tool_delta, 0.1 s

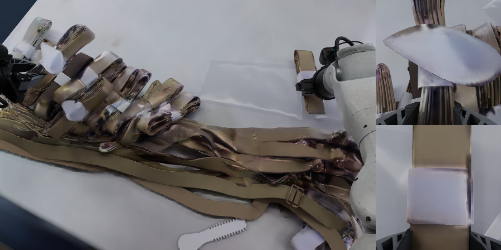R 339 870 422, -3 95 31, 99 0 12, 40. L -340 710 391, 53 71 47, 67 0 -75, 22. Camera 924, 0 94 35, 100 0 0

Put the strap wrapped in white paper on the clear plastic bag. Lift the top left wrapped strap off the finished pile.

R493499518500499500460 L500500500500500500478
